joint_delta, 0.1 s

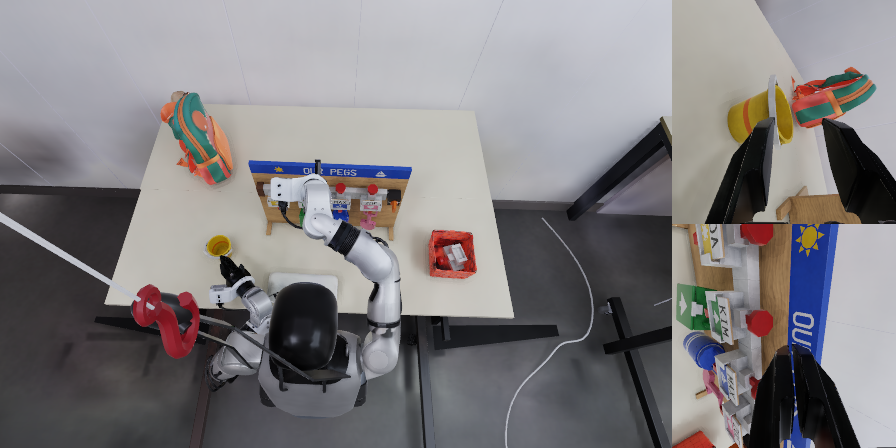R joints -137 -25 80 32 21 57 62, 387 34 328, 68 18 -71, 71 2 70, 0. L joints -6 27 -30 -16 -49 -69 66, 257 281 92, 70 70 -14, 35 -16 92, 31. Camera -107 -45 1069, 46 1 -89, 4 -100 1

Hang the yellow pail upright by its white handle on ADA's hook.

L511502491505464476481499
